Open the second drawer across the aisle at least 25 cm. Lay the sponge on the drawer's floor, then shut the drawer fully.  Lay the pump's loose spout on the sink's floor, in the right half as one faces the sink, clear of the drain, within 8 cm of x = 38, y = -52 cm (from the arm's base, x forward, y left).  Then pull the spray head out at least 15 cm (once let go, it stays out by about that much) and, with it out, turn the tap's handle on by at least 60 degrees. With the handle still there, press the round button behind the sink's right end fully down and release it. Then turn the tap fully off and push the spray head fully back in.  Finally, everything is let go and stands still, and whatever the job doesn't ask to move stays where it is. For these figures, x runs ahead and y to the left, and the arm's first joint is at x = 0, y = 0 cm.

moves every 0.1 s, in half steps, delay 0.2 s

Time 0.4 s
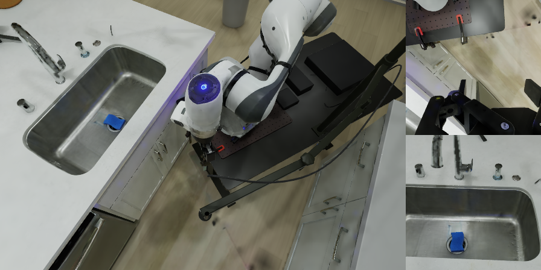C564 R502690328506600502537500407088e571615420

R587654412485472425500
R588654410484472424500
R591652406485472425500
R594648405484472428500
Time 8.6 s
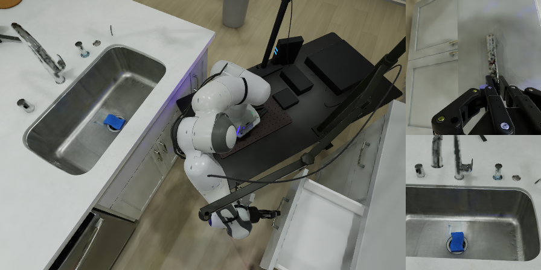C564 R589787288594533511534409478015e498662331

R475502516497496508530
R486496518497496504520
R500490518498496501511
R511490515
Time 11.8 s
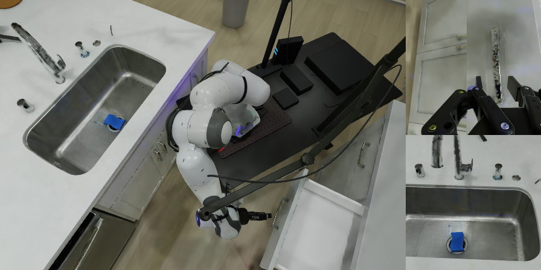C564 R573785285593537508538410480045e494657336

R317408591530516521507
R323406599533516522508
R329404601533516522500
R332406604533520522505
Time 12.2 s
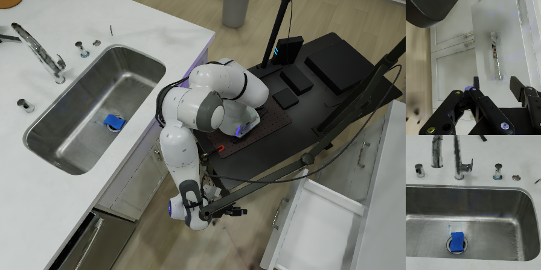C564 R540776292590543502541415466052e489643349

R335406605531522523500
R338410607531526523505
R340410611531528523500
R344412616530532521506
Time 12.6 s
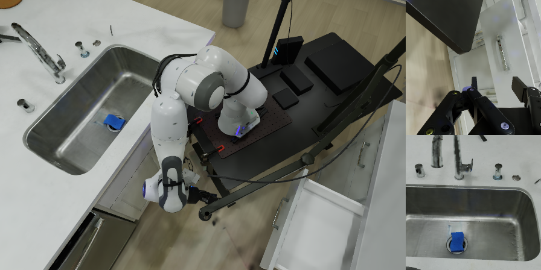C564 R512766304585553498546425452058e490630361

R348414618528534522500
R354416622528536522507
R357416623528538522500
R362418625526542523506
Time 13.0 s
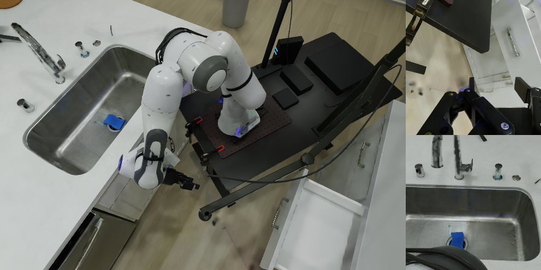C564 R489758317578562492545435438065e492622372

R366420628526544523500
R368420629525546521506
R368422629524546522500
R367424625524546522506
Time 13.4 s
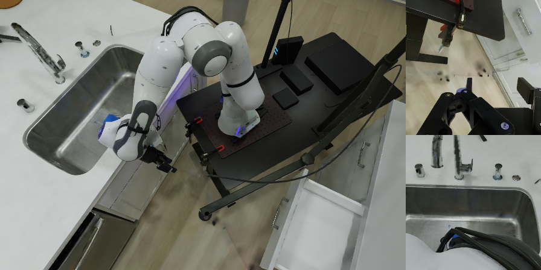C564 R464749335567573484538448424071e496616382

R361426623524546522500
R356430621525548524506
R353434620525548524500
R349448620525548526508
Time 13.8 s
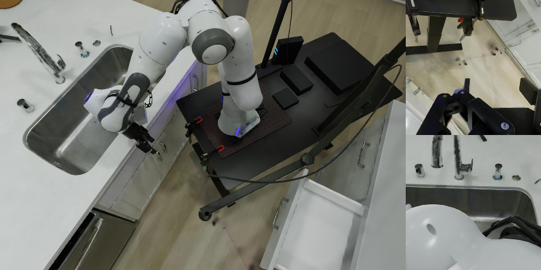C564 R443741354553582477525460412077e500612391

R347460621525548526500
R348486623525548526507
R346510624525548526500
R355544619526544523500
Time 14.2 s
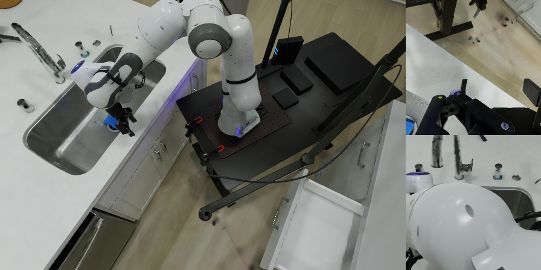C564 R417733375532592476506472404085e498613395

R362570614527542520500
R372594607526538518500
R378610602526536517500
R386624596523532516500
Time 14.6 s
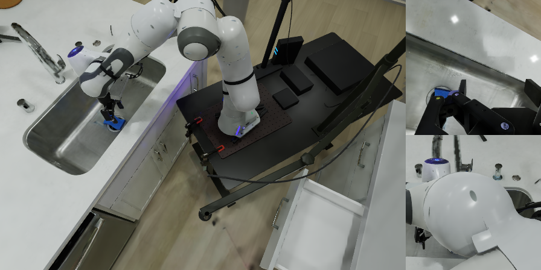C564 R399739391516597480491481402088e492616397

R392632591523532516500
R394636585521530517500
R395638583519530517500
R399630577519530517500
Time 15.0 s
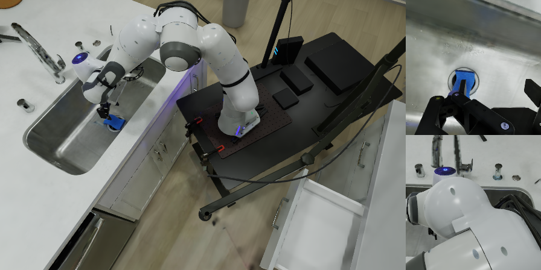C564 R384757405505599490478491403088e479627396

R402622573517528516500
R418594556513524514500
R429568542510520511500
R448534527506514508500
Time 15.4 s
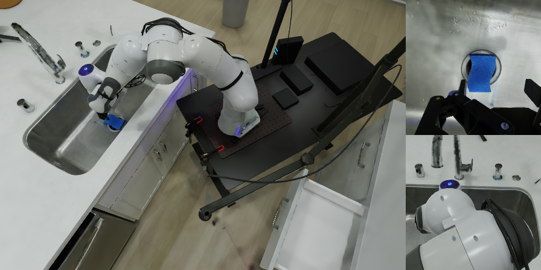C564 R373778417496600500468499405088e467641395

R462508513503510505500
R474494506500508504500
R481486502499508503500
R486486502499508503500
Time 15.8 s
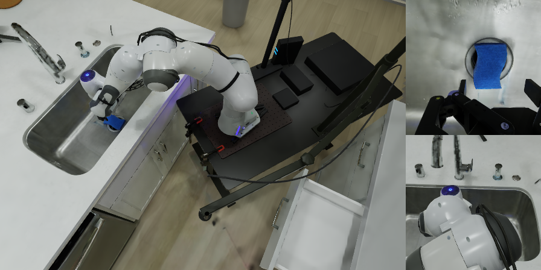C564 R367786421493600503464501407088e462650395

R488488503499508503500
R492492502
R497496499
hold
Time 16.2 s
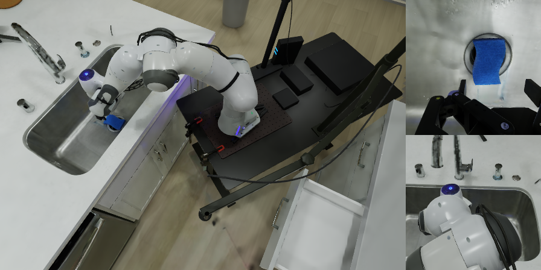C564 R366784421492600503462500408088e462650395

hold
hold
hold
hold
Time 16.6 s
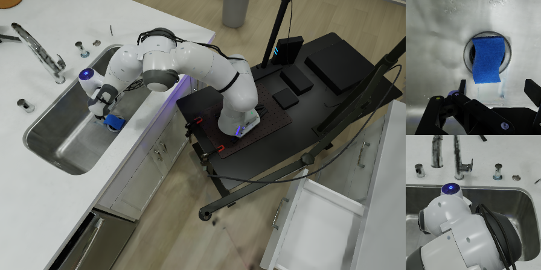C564 R365784421492600503460500408088e462650395

hold
hold
hold
hold
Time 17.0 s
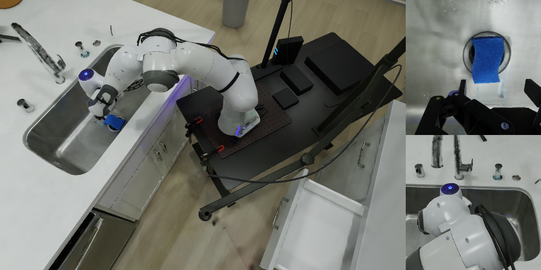C564 R366784421492600503460500408088e462650395

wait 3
R500528500
R502556499
R500588500
R493610499501502502500
R484612499
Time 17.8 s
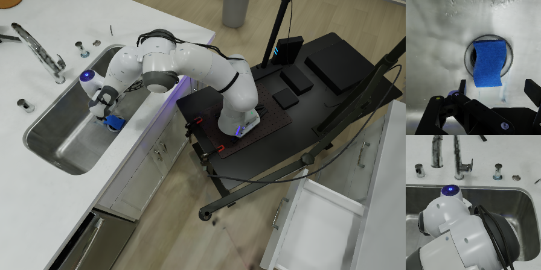C564 R367787421494600503460501408088e461652395

R478608501
R477590502499500507500
R475572503497500508500
R472544502497500508500
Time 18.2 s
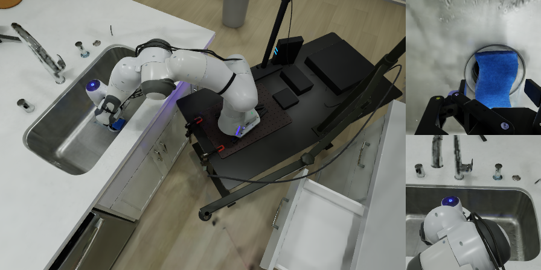C564 R369805421496600505460503408088e457662394

R473522499497500508500
R475508499496500506500
R477502498496502506500
R481500498496502506500
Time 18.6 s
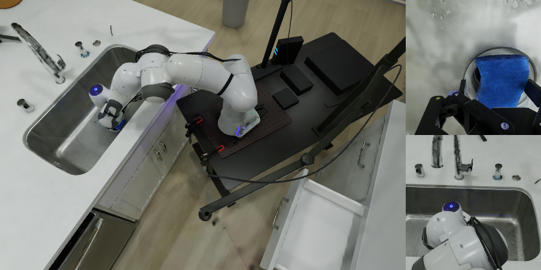C564 R368810421495600505460503408088e456668395

R484502499496502506500
R489504501
R492504502
R496504502
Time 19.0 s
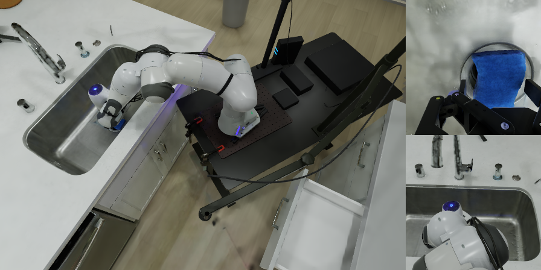C564 R367810421494600504459501409088e455668396

hold
hold
hold
hold
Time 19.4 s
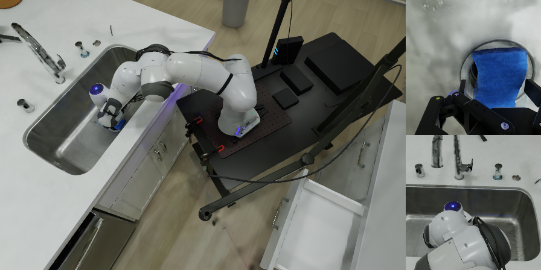C564 R366810421492600503459500409088e455669397

hold
hold
R501498502502498499460
R501498502502498499460
R501498502502498499460
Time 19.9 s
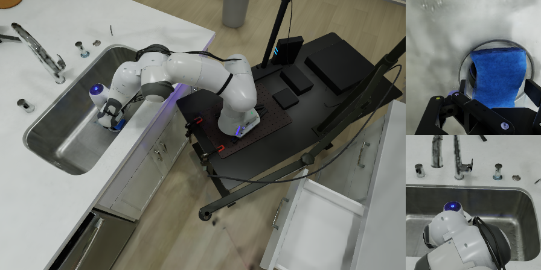C564 R366810421492600503459500409085e455669397

R503498501502498499460
R503498501502498499460
R504500500501498497460
R504500500501498497460
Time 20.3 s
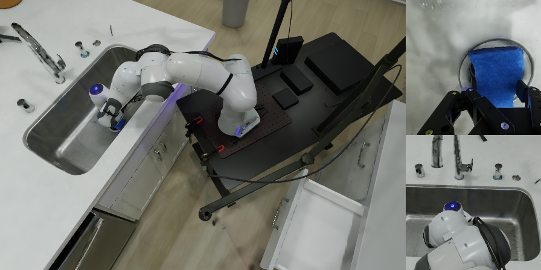C564 R365810421492600503459500409059e455669397

R504500500499498498460
hold
hold
hold
